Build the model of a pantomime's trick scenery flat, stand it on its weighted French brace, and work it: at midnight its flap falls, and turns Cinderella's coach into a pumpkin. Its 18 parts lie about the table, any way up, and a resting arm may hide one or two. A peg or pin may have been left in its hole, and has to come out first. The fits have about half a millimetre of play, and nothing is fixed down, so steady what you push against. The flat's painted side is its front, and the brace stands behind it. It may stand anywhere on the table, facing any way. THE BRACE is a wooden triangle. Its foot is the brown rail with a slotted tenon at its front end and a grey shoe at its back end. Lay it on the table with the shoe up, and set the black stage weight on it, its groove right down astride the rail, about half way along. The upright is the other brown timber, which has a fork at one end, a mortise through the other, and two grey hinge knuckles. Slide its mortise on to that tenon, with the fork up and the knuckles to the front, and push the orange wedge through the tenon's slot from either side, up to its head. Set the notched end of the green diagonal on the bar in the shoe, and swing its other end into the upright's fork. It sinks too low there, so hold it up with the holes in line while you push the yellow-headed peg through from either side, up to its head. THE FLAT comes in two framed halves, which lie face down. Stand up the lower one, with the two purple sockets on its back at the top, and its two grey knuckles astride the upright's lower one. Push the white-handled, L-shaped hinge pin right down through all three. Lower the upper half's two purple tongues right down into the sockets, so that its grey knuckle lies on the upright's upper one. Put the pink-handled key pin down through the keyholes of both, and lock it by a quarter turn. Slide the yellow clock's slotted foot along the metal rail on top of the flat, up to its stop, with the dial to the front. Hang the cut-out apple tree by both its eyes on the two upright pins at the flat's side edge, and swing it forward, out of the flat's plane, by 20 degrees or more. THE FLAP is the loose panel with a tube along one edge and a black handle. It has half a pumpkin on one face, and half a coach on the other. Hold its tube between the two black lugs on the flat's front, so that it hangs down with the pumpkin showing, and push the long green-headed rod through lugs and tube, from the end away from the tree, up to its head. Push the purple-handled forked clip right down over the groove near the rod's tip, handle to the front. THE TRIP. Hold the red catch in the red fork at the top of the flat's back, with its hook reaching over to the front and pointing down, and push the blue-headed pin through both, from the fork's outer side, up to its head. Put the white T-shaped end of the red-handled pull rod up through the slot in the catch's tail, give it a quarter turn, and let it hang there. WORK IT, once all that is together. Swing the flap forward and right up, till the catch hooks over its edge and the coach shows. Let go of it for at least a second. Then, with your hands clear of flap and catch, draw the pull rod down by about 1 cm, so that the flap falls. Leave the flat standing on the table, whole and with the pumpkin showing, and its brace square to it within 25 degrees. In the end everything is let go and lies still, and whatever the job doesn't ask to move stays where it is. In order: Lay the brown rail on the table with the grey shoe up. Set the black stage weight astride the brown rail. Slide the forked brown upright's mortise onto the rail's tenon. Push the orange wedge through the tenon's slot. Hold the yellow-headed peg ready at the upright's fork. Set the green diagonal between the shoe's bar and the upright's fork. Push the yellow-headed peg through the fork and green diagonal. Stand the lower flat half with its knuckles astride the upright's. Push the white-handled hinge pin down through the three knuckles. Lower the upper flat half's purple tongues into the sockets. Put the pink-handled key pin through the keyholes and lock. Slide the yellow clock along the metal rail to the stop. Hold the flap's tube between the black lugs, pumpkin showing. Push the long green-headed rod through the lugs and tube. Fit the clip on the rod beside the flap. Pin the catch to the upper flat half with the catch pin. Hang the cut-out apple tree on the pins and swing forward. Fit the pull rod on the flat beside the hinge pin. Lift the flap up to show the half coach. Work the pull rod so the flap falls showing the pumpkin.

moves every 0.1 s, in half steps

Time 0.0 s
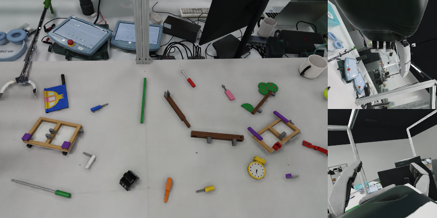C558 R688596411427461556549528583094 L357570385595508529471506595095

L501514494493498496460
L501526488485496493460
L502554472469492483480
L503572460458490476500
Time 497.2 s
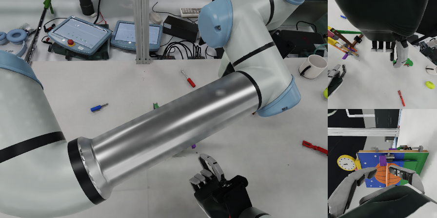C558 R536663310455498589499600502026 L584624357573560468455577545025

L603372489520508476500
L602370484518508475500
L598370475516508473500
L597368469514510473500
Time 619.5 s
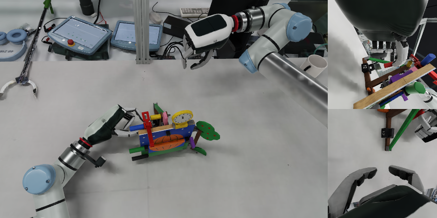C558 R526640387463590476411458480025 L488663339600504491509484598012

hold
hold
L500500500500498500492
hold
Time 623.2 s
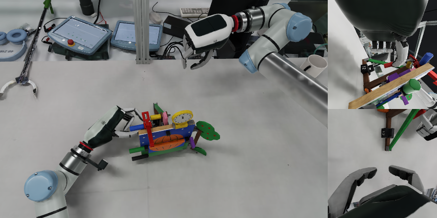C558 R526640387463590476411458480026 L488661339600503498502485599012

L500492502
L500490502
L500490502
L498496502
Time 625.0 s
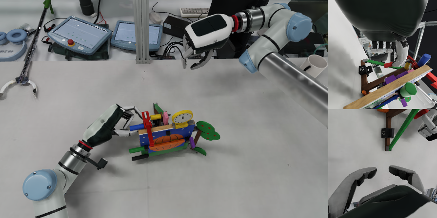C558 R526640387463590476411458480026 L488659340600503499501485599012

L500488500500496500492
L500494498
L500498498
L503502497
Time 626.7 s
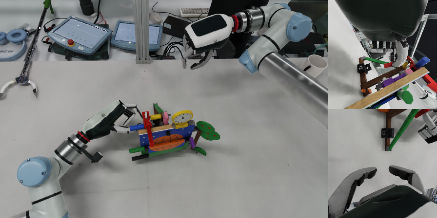C558 R526640387463590476411458480026 L489658339598506483517486597012

L497498503499522504492
L499498504499522504492
L499498504499524504492
L499498504499524506492
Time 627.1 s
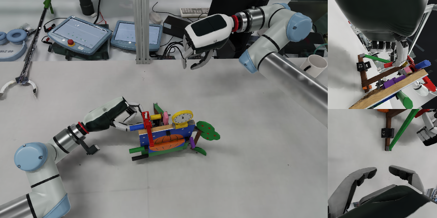C558 R526640387463590476411458480026 L489658339595509469532487594012

L499498504499524506492
L499498504499524504492
L499496504499526504492
L499496504499526504492
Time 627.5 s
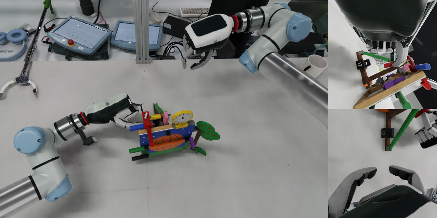C558 R526640387463590476411458480026 L489658339589511456545489588012

L499496504499526506492
L499498504499526504492
L499498504499526504492
L499498504499524504492
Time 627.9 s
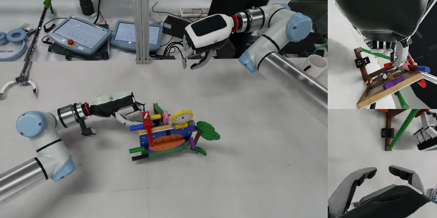C558 R526640387463590476411458480026 L489658339579513440562492578012

L499498504499520504492
L499496504499516504492
L499496504500508502492
L499496504
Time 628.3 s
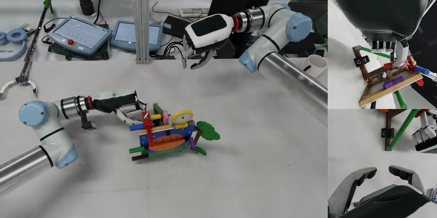C558 R526640387463590476411458480026 L489658339573514433569494573012

L500498502500498500514
L498500502500500500509
L498500502
hold
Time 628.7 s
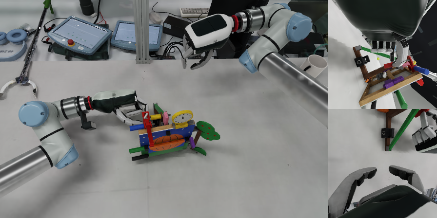C558 R526640387463590476411458480026 L488659339573514433569494573013

L502496502
L502496502
L497498503500498500516
L491498504500498500516
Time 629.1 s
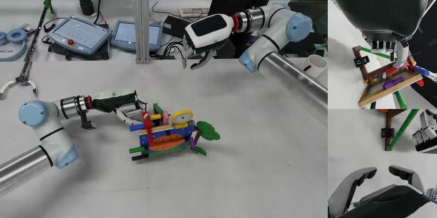C558 R526640387463590476411458480026 L489658340573514433568494573020

L491500502500500500510
L493502503500500500505
hold
hold
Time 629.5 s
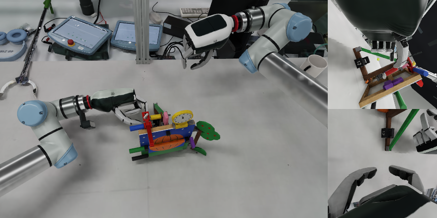C558 R526640387463590476411458480026 L488658340573514433568493573023

hold
hold
hold
hold
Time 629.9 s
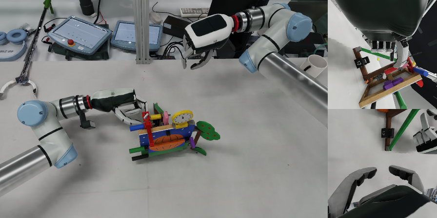C558 R526640387463590476411458480026 L488658340573514433568493573023

hold
hold
hold
hold
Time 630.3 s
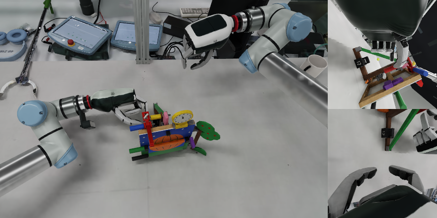C558 R526640387463590476411458480026 L488658340573514433568493573023

hold
hold
hold
hold
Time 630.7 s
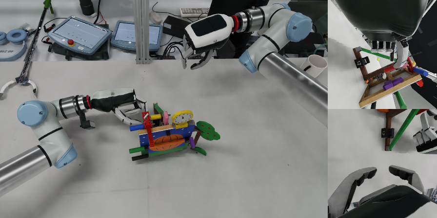C558 R526640387463590476411458480026 L488658340573514433568493573023

hold
hold
hold
hold
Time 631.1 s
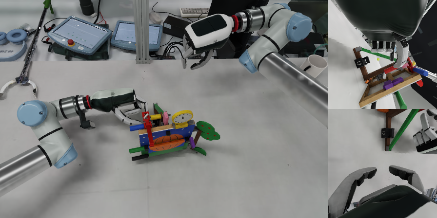C558 R526640387463590476411458480026 L488658340573514433568493573023

hold
hold
hold
hold
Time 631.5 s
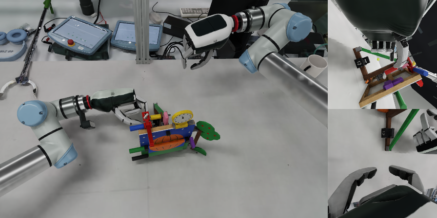C558 R526640387463590476411458480026 L488658340573514433568493573023

hold
hold
hold
hold
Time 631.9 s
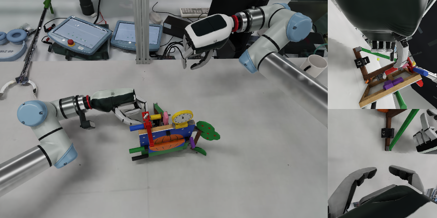C558 R526640387463590476411458480026 L488658340573514433568493573023

hold
hold
hold
hold
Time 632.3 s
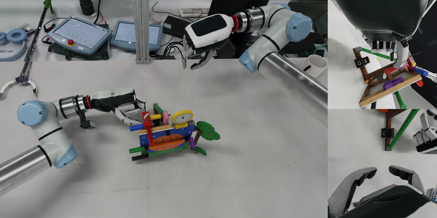C558 R526640387463590476411458480026 L488658340573514433568493573023

L490498508
L482496516
L469492530
L465488537
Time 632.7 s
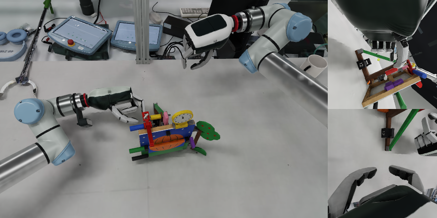C558 R526640387463590476411458480026 L484658343573514433568494573023

L479470540
L495456540498502498500
L520434529495504495500
L536422521492506492500
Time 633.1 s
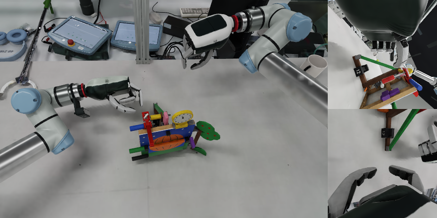C558 R526640387463590476411458480026 L483650349572511432569494572023

L546410498483510486500
L544408485477514483500
L538408470470520477500
L536412459468524476500
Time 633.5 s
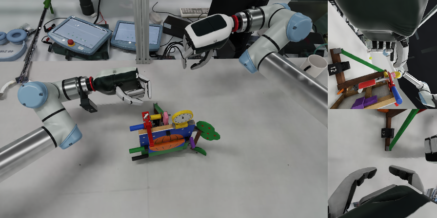C558 R526640387463590476411458480026 L490634346566493425575496566023

L525426463470522479500
L520438468473520484500
L513458478482514488500
L510468484488510491500
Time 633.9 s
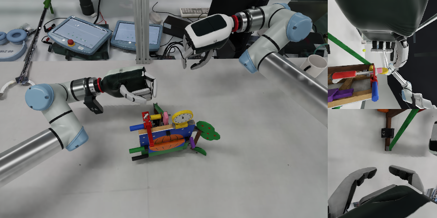C558 R526640387463590476411458480026 L493624341555475421582498557024

L506484493495504497500
L505490497
L504496499
hold
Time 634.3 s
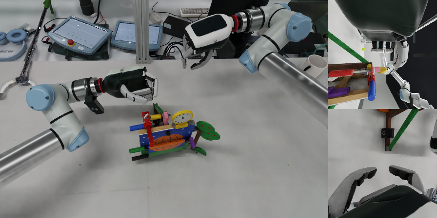C558 R526640387463590476411458480026 L494622340554473420582498556024

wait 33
L500502502503496503500
L499502504507490506500
L493502505514480511500
L486504507517472516500
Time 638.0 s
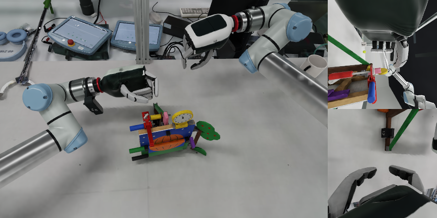C558 R526640387463590476411458480026 L494622340561479424578499563024

L476508507525464526500
L468514505529458533500
L458530503535456543500
L454546504536454549500
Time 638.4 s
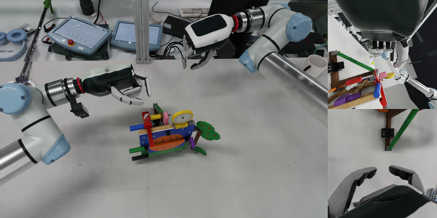C558 R526640387463590476411458480026 L489626341580508441559500580024

L454572502533462553500
L455590498530466550500
L469604493520478539500
L479600493516484530500
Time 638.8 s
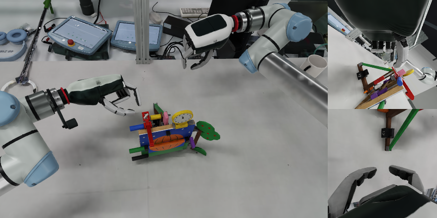C558 R526640387463590476411458480026 L483641340583541461542500591024

L491586494508492518500
L493574494507494514500
L495552495502498509500
L497538497503498507500
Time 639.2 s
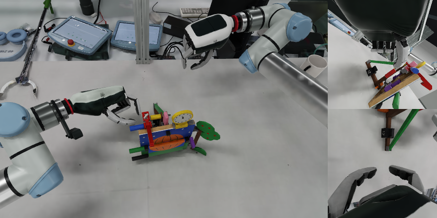C558 R526640387463590476411458480027 L482653339580549466540500592024

L496520499
L498510500
L496506499
L496506499
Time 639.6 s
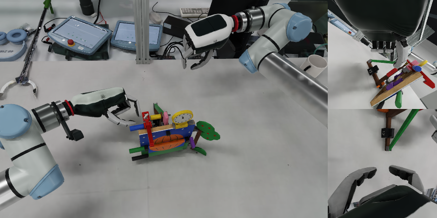C558 R526640387463590476411458480027 L482654339580550466539499592024

L498504500
hold
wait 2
L509506496500500498500
L518512492501502496500
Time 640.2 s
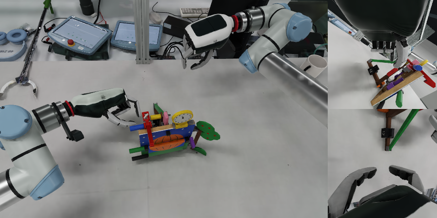C558 R526640387463590476411458480027 L483655339580549466539499592024

L527516488
L530518486
L532514487
L527512490
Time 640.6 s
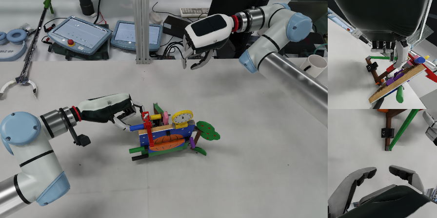C558 R526640387463590476411458480027 L487659337580549466540499592024

L520508494
L515506495
L509502498
L507498497
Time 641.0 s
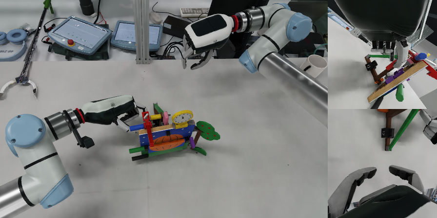C558 R526640387463590476411458480027 L489660336580549466540499592024

hold
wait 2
L504498501500500498495
L506500499500500498495
L508500500500500498488
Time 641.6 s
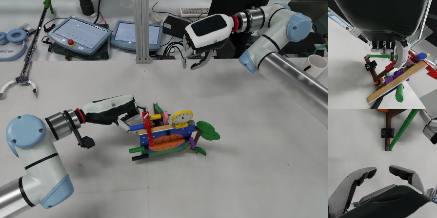C558 R526640387463590476411458480027 L490660336581548466540498592021

L506504499500500500488
L504502501500500500484
L502502500500500500488
L500500500500500500490
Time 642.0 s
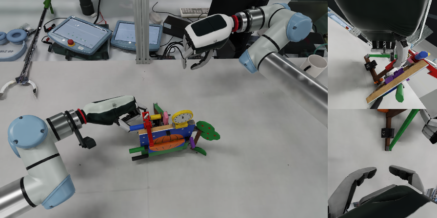C558 R526640387463590476411458480027 L491660336581548466540498592015

L500500500500500500490
L500500500500500500490
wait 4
L500498502502508500490
L499498504506516501490
L499498506507524504490
L499496506509526504490
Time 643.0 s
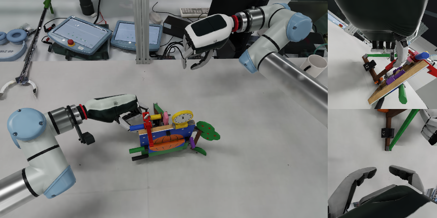C558 R526640387463590476411458480027 L491660336576550459549496587014

L498496508509526504490
L496496507510526502490
L496496507509526504490
L496496507509528504490
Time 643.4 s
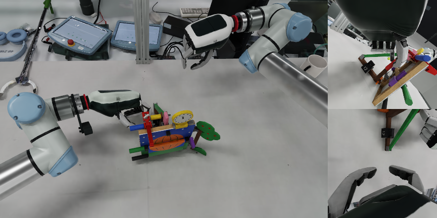C558 R526640387463590476411458480027 L490660337567555450563493577014

L496498507509528506490
L496498507509526506490
L498496508509526506490
L498496508509526506490
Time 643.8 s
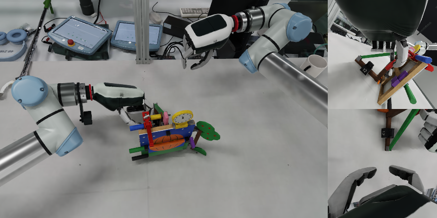C558 R526640387463590476411458480027 L490660337557559443574491566014

L496498507509528506490
L497496505508526508490
L496496507508526508490
L498496508508526508490
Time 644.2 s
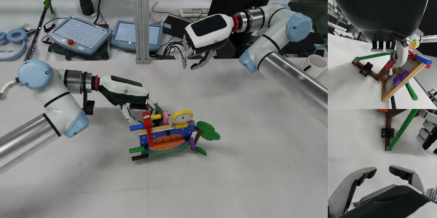C558 R526640387463590476411458480027 L490659338542565437586492550014

L496498507507522506490
L497498505505516505490
L497496503502508502490
L499496504
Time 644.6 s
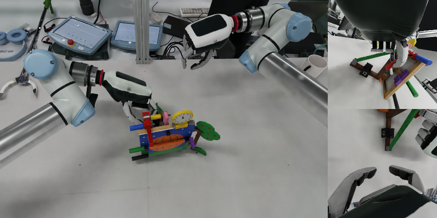C558 R526640387463590476411458480027 L490659339535568435591494542014

L497498503500500500514
L497498503502500500507
L497498503
hold
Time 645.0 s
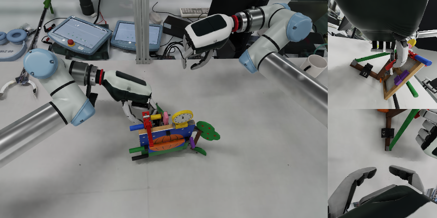C558 R526640387463590476411458480027 L490659339535568435591493541015

hold
hold
L498498502500500500515
L493496503500500500515
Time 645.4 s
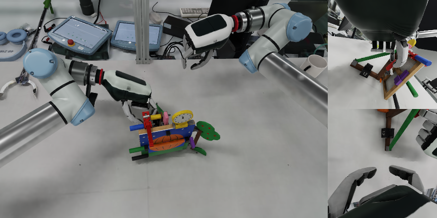C558 R526640387463590476411458480027 L489659339535568435591493541021

L495496503500500500509
L498498502
hold
hold
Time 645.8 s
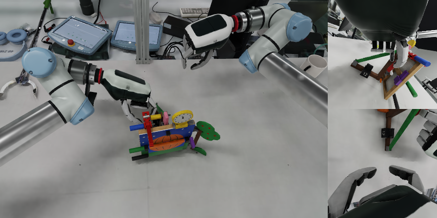C558 R526640387463590476411458480027 L489658340535568435591493542023

hold
hold
hold
hold
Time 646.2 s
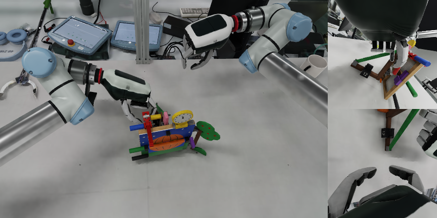C558 R526640387463590476411458480027 L489658340535568435591493541023

hold
hold
hold
hold
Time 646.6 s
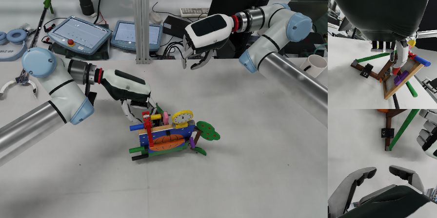C558 R526640387463590476411458480027 L489658340535568435591493541023

hold
hold
hold
hold
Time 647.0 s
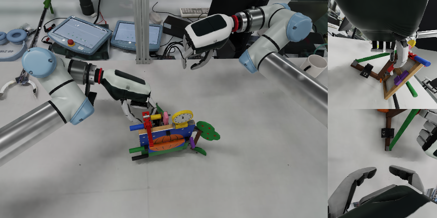C558 R526640387463590476411458480027 L489658340535568435591493541023

hold
hold
hold
hold
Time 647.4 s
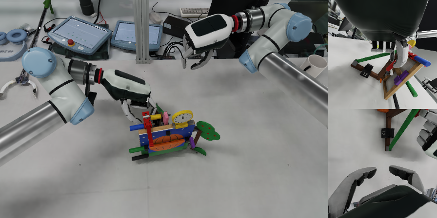C558 R526640387463590476411458480027 L489658340535568435591493541024

hold
hold
hold
hold
